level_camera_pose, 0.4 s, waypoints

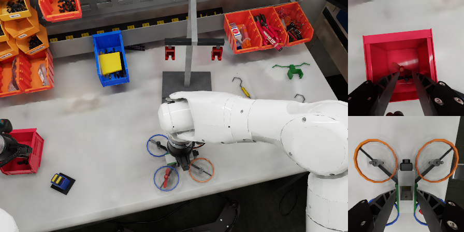R 12 876 317, 0 100 -1, 23 0 -97, 39. L -499 872 324, 2 98 21, 100 -2 -4, 28. Camera 916, 0 88 47, 100 0 0
R503719329500600499523500403039 L375718331502598521600498496028

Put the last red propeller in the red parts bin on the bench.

R503719329500600499523499403000 L376707330502598521600499496028
